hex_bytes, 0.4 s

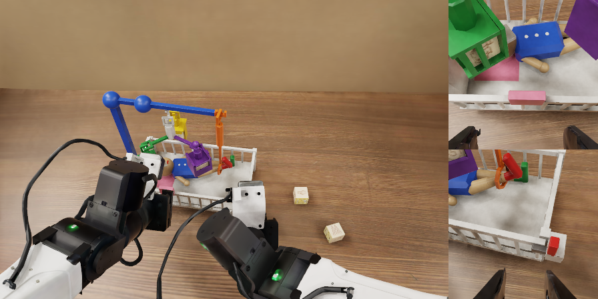R 13 575 279, -8 59 81, 100 4 7, 26. L -156 567 319, 11 69 72, 99 0 -16, 51. Camera 703, -3 80 61, 100 4 0

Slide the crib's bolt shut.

7F57F97837F98077FCB7A7B57FB7A180D7BF80A6ED
